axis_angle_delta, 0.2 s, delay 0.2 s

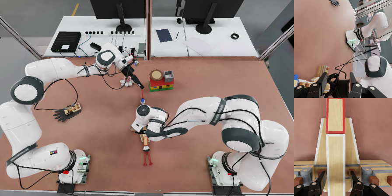R 246 32 53, 0 1 -100, -9 100 1, 51. L 452 45 301, -60 -66 -46, -52 -11 85, 46. Camera 1 -1 1046, 44 1 -90, 1 -100 -1

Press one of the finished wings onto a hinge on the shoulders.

right position: 0.7 -3.8 5.8; rotation: -0.01 0.00 -1.00 8.3; gripper: 5.1
left position: 0.0 0.0 0.0; gripper: 4.7
